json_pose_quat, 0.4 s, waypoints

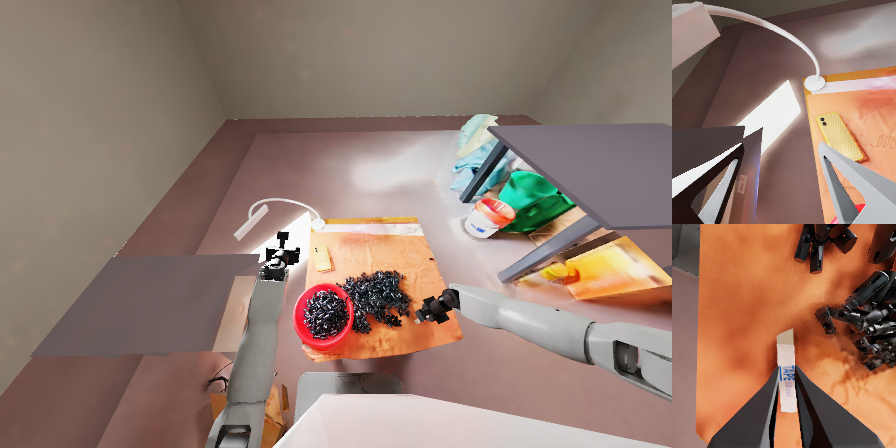R 377 -335 16, -12 24 -96, 93 36 -3, 17. L 607 289 224, 81 9 -58, 1 -99 -15, 89. Base. Camera 160 60 938, 64 1 -77, 0 -100 0
{"right": {"position": [0.377, -0.335, 0.016], "rotation": [0.119, -0.564, -0.815, -0.062], "gripper": 0.017}, "left": {"position": [0.607, 0.289, 0.224], "rotation": [0.069, -0.889, 0.031, -0.451], "gripper": 0.089}, "base": [0.000, 0.000, 0.000]}

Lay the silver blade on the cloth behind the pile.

{"right": {"position": [0.390, -0.342, 0.057], "rotation": [0.111, -0.565, -0.815, -0.069], "gripper": 0.000}}
